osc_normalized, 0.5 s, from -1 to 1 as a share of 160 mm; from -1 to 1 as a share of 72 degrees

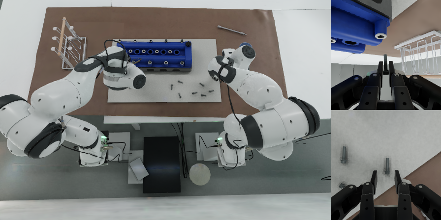R 370 -325 46, 14 19 -97, 79 -61 -1, 34. L 416 263 160, 67 51 -55, -60 80 1, 12. Camera -181 -22 1149, 29 0 -96, 0 -100 0

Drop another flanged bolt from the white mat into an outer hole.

[0.003, 0.001, -0.014, 0.002, 0.001, 0.001, 0.24, 0.004, 0.002, -0.048, 0.009, -0.011, 0.000, 1.00]
